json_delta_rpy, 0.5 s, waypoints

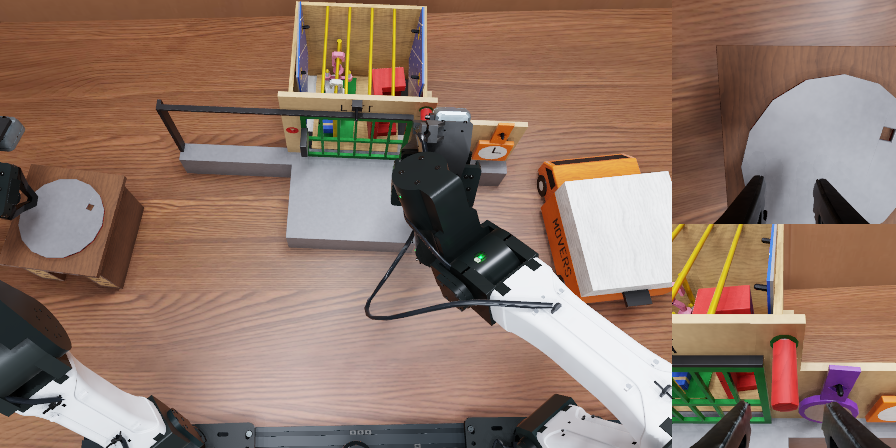R 376 -97 219, 90 -6 -44, -7 -100 1, 37. L 332 459 168, 21 -16 -96, -17 -98 12, 21. Camera 32 31 893, 33 0 -94, -2 -100 0

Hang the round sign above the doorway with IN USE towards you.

{"right": {"grip": 0.41}, "left": {"position": {"x": -3.4, "y": 19.8, "z": -10.9}, "rotation": {"roll": 0.2, "pitch": 1.2, "yaw": -1.8}, "grip": 0.22}}
